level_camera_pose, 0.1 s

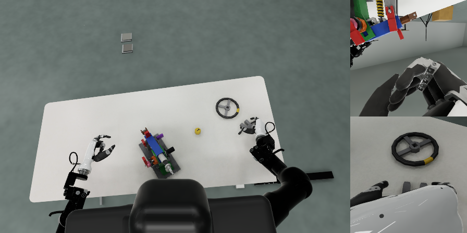R 358 1174 490, -56 58 60, 75 3 66, 71, tips -35 99 226, -26 184 201, -40 120 159, -60 125 150, -80 130 142. L -299 1015 340, 85 1 53, -53 -4 85, 39, tips 36 118 224, 31 172 207, 41 123 159, 61 128 151, 82 135 145. Camera 1224, -1 91 41, 100 2 0
R589794372444558560575503566071t500500500i500500500m500500500r500500500l500500500 L425754335585501553447496585039t500500500i500500500m500500500r500500500l500500500

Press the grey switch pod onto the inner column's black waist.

R601795369452559565580499560075t500501500 L425754335585501553447496585044
